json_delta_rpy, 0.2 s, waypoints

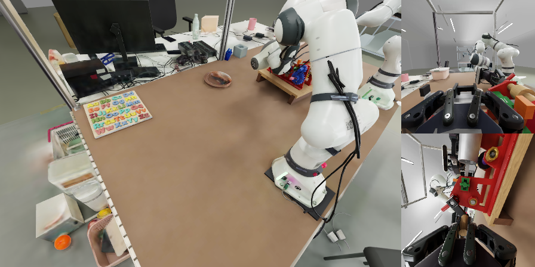R 274 -191 170, -14 99 -5, 16 -3 -99, 20. L 470 -101 229, -12 -99 1, -99 12 -3, 45. Camera 4 1086 669, 47 -45 -76, -62 -78 7

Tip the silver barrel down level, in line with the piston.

{"right": {"position": {"x": 18.0, "y": -4.0, "z": -16.7}, "rotation": {"roll": 0.4, "pitch": -0.3, "yaw": 1.5}, "grip": 0.00}, "left": {"position": {"x": -0.4, "y": -0.1, "z": -4.0}, "rotation": {"roll": 0.2, "pitch": 0.3, "yaw": 0.9}, "grip": 0.06}}
